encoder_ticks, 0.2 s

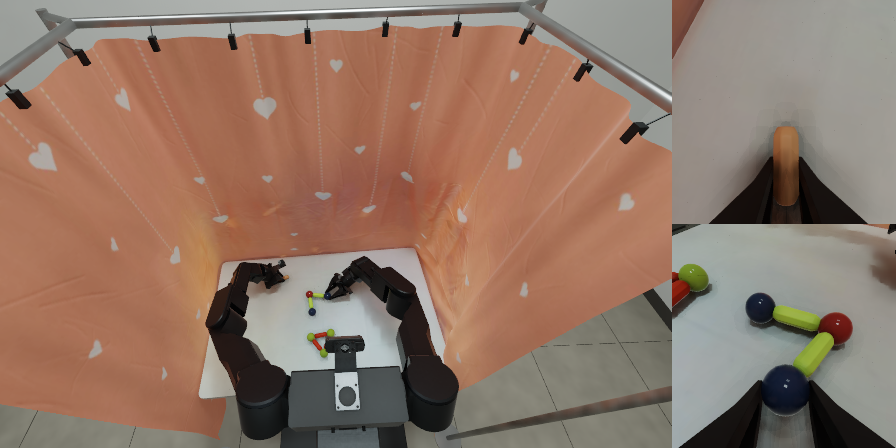R joints -62 3 82 -31 15 67 -56, 461 44 31, -40 78 -48, 88 47 4, 33. L joints 55 -31 -55 35 24 -64 -14, 558 266 13, 23 -55 -80, -92 -38 0, 17. Camera -117 26 1252, 63 -2 -78, -3 -100 -1
1346,2083,2985,1690,2214,2808,1414,33,2677,1692,1422,2442,2322,1314,1891,17

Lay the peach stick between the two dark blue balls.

1346,2083,2985,1690,2214,2808,1414,23,2660,1662,1464,2529,2454,1324,1723,2
